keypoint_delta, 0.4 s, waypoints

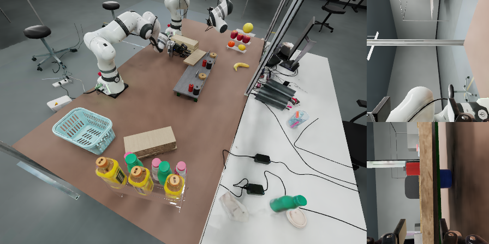R 111 782 1401, 87 7 -49, -6 100 3, 46. L 267 522 1656, -28 5 96, 2 100 -4, 74. Camera 874, 6 81 59, 100 -7 0

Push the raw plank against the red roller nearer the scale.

R496478473506497509505506509 L500500500
